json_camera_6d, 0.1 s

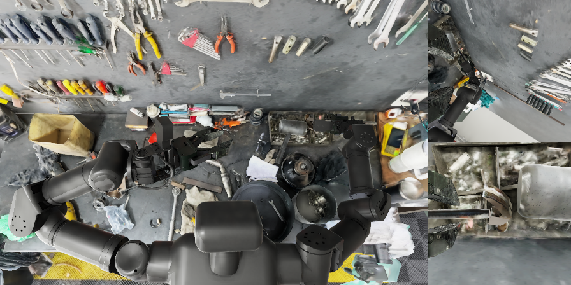R 545 -98 1297, 2 -15 99, 1 -99 -15, 28. L 38 -14 786, 85 -32 41, 52 55 -65, 45. Camera 1273, -1 -34 -94
{"right": {"position": [0.545, -0.098, 1.297], "rotation": [-1.000, -0.017, 0.015, 0.014, -0.989, -0.150], "gripper": 0.028}, "left": {"position": [0.038, -0.014, 0.786], "rotation": [0.023, -0.770, -0.637, 0.521, 0.553, -0.650], "gripper": 0.045}}

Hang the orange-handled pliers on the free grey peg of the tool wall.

{"right": {"position": [0.545, -0.094, 1.257], "rotation": [-1.000, -0.009, 0.011, 0.007, -0.989, -0.149], "gripper": 0.052}, "left": {"position": [0.038, -0.015, 0.786], "rotation": [0.023, -0.771, -0.636, 0.522, 0.552, -0.650], "gripper": 0.045}}
